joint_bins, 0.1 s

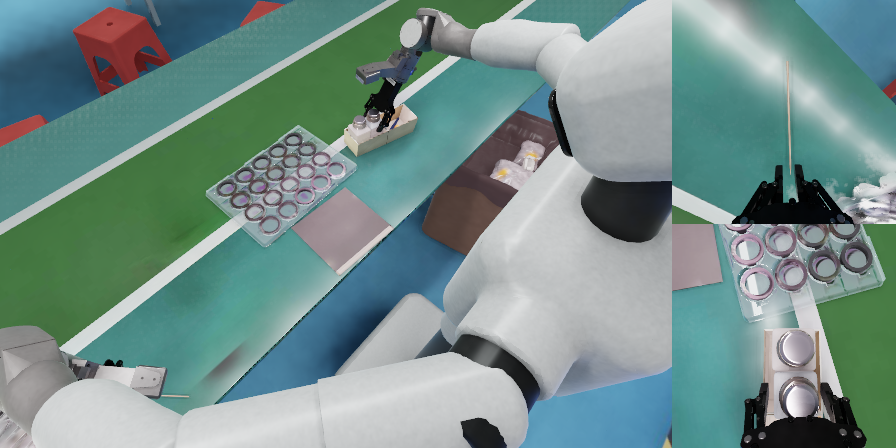R joints 81 40 -108 -37 42 -2 67, 562 -326 77, 11 42 -90, 97 -25 1, 62. L joints -87 54 125 -37 23 -61 -32, 439 574 44, 0 0 -100, -66 75 0, 14. Camera 67 351 821, 37 -38 -85, -72 -70 0

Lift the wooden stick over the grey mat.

128 128 128 128 128 128 128 229 134 125 128 135 131 128 136 51
